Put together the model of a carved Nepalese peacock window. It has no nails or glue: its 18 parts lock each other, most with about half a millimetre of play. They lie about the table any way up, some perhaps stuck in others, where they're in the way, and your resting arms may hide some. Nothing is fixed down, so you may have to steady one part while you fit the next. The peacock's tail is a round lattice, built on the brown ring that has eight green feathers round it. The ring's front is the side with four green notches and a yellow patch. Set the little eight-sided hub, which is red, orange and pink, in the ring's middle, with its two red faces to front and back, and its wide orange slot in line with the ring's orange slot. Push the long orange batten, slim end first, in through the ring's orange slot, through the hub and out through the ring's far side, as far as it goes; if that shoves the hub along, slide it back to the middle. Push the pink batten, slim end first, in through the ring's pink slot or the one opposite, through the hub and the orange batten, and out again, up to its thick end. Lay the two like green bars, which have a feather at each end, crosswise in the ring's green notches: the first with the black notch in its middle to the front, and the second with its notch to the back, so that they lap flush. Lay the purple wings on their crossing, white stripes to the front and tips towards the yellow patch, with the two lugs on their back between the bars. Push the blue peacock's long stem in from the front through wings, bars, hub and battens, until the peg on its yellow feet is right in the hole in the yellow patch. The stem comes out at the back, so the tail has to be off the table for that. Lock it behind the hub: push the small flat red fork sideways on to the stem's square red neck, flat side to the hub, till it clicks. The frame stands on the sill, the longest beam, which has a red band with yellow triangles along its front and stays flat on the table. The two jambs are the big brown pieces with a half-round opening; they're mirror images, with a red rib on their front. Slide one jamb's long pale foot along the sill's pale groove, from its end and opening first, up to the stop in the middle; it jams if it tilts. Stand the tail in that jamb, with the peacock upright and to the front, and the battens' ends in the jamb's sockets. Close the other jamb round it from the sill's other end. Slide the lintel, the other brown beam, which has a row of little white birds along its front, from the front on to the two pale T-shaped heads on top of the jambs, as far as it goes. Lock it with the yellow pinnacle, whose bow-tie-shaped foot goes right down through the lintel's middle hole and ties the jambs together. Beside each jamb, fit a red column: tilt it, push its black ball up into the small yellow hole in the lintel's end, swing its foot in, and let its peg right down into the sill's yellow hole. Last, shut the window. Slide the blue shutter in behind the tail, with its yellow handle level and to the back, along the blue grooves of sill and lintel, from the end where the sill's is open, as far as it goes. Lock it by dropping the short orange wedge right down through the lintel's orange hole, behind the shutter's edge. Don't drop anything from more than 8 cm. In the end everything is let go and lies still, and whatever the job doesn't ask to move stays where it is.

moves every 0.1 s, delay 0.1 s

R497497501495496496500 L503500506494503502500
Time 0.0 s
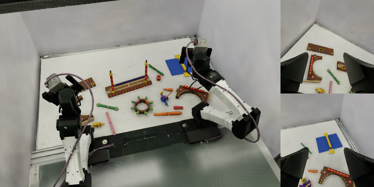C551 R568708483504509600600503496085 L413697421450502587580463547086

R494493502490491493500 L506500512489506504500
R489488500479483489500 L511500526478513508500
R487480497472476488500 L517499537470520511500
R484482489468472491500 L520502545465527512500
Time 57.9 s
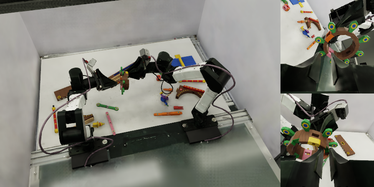C551 R479715453403487482483490598012 L468724447590504544526414456024

L499504492496503499500
L500503493496502499500
L500503494496502499500
L499503495496502499500
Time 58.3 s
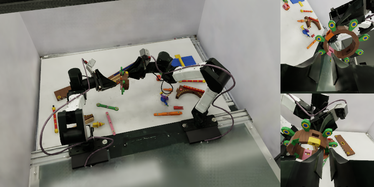C551 R479715453403487482483490598012 L468725446590505543525414456024

L499503495496502499500
L499502497497501500500
L500501498
hold
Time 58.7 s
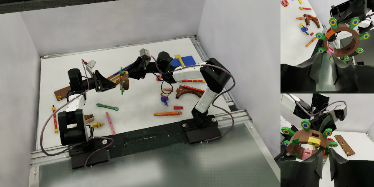C551 R479715453403487482483490598012 L468726445591505542524412459024

L500498500
L500497501
L500496501
L500496502
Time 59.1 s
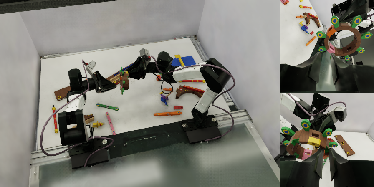C551 R479715453403487481483490598012 L468726444591506541524412460024

L500497501
L500498501
hold
hold
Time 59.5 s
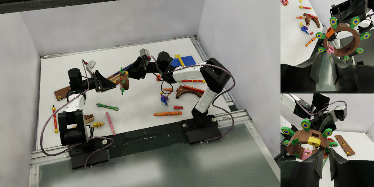C551 R479715453403487481482490598012 L468725445591506541524412459024

R499498503495502496490
R497497507489503493490
R500499511477505485490
R503501515467506478490
R512508513457509472490
R520515512450511468490
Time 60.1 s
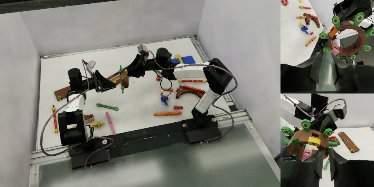C551 R479712454402493483483506598012 L468725445591506541524412459024

R527522506445513465490
R531525500443514464490
R534524495442516464490
R538522490442518465490
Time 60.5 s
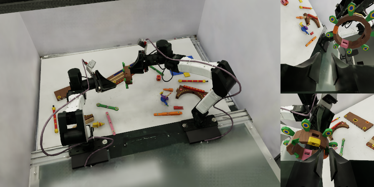C551 R486713456402515491499549587012 L468725445591506541524412459024

R539518487443521465490
R540515484444522466490
R539512483445525466490
R539512482447527465490
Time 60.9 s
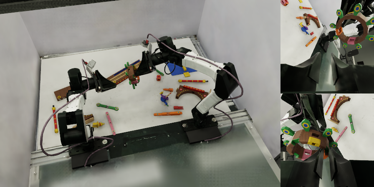C551 R495715453408539494530579554012 L468725445591506541524412459024

R538512484449529464490
R537512485452531462490
R533518492457533459490
R530525497460535455490
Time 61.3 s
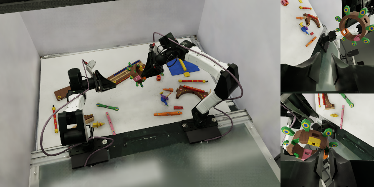C551 R505714449423563494563578505012 L468725445591506541525412459024

R520544511470533449490
R513557520479530445490
R502572528490519448490
R498581532498511452490
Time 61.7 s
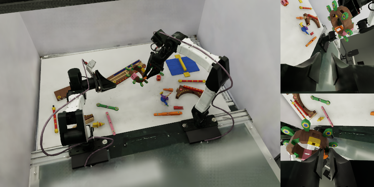C551 R505723454449586495584548474012 L468725445591506541525412459024

R498585531503503460490
R497583529506498467490
R498581524505495475490
R496580521505494481490
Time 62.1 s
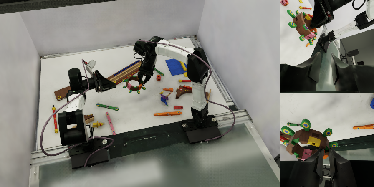C551 R501748462483598496595515472012 L468725445591506541525412459024

R499574515504494486490
R504571507502495487490
R508559501500496489490
R509548499499498491490
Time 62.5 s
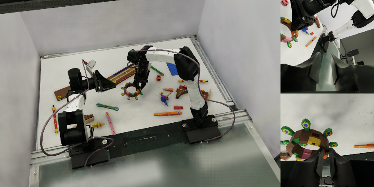C551 R498767468492600500597508476012 L468725445591506541525412459024

R510538497499498492490
R512533495498499492490
R514529494498499492490
R515527492497499491490
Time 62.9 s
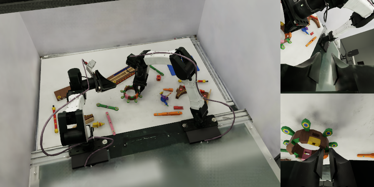C551 R496775469491600502597509477012 L468725445591506541525412459024

R516523492497499491490
R516520491497499491490
R517518491496499491490
R518517490496499490490
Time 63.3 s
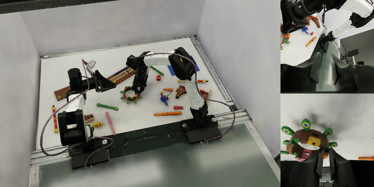C551 R496777470491600502597510477012 L468725445591506541525412459024

R517516490496499490490
R517516490496499490490
R516515491496499491490
R514510491497499493490
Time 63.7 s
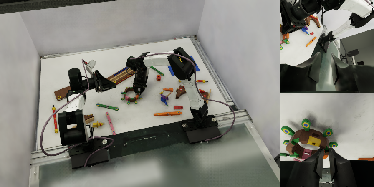C551 R497779469493600502597507478012 L468725445591506542525412459024

R510504494498500495490
R507500496499500497490
R507500496499500497490
R507500496499500497490
R507500496498500497490
R507500496499500497490
R507500496499500497490
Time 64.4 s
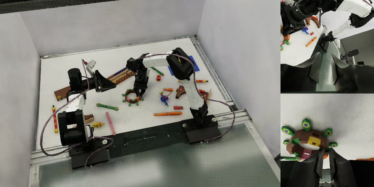C551 R498781468496600500597504478012 L468725445591506542525412459024

R503500498
hold
R501500499499500500518
R501500499499500500518
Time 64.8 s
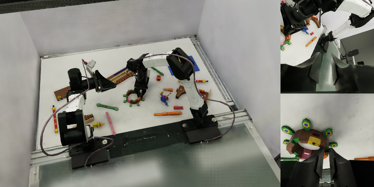C551 R499781468498600500598502478012 L468725445591506542525412459024

R501500499499500500517
R494498504
R489497507503500504500
R489497507503500505500
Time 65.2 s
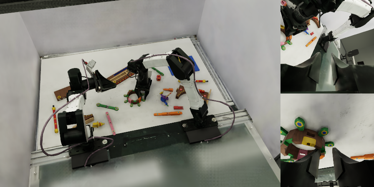C551 R503782466503600497598497478029 L468725445591506542525412459024

R489497507503500504500
R489497507503500504500
R490497507502500504500
R491497506502500504500
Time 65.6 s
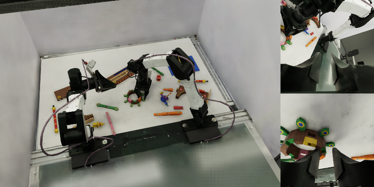C551 R502782466501600498598498478029 L468725445591506542525412459024

R492497505502500503500
R494497503
R497498502
hold
